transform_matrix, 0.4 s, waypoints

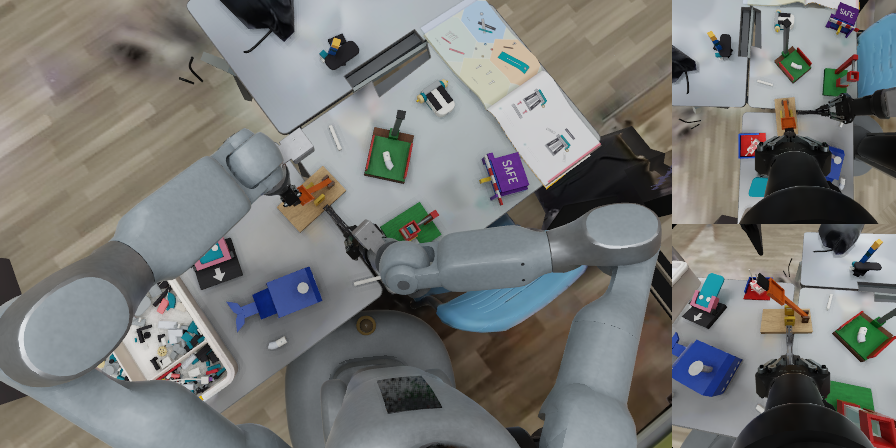R 400 40 46, 39 29 -88, 61 -80 0, 15. L 476 158 196, 5 -12 -99, -85 -52 2, 0. Camera 257 85 1165, 14 -2 -99, -10 -100 0
right matrix: 0.695 0.606 0.387 0.400 0.532 -0.795 0.291 0.040 0.484 0.004 -0.875 0.046; gripper: 0.015
left matrix: 0.520 -0.853 0.048 0.476 -0.844 -0.522 -0.123 0.158 0.130 0.023 -0.991 0.196; gripper: 0.000

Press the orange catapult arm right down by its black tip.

right matrix: 0.695 0.606 0.387 0.400 0.531 -0.796 0.291 0.040 0.485 0.003 -0.875 0.046; gripper: 0.000
left matrix: 0.598 -0.799 0.061 0.469 -0.795 -0.601 -0.086 0.158 0.105 0.003 -0.994 0.196
